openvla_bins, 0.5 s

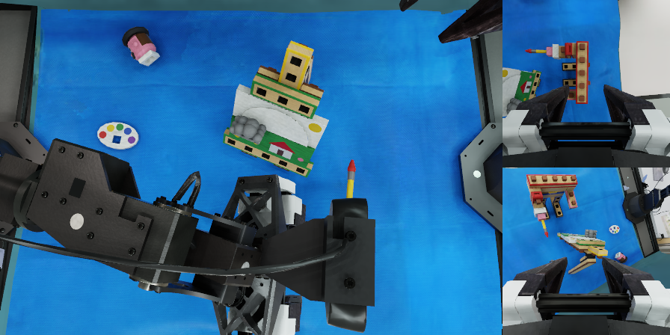R 177 -146 417, -55 51 66, -83 -44 -35, 52. L 47 106 450, 51 27 81, -9 96 -27, 52. Camera 770, 1 -23 -97

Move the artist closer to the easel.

128 128 128 128 128 128 208 133 137 170 132 122 132 208
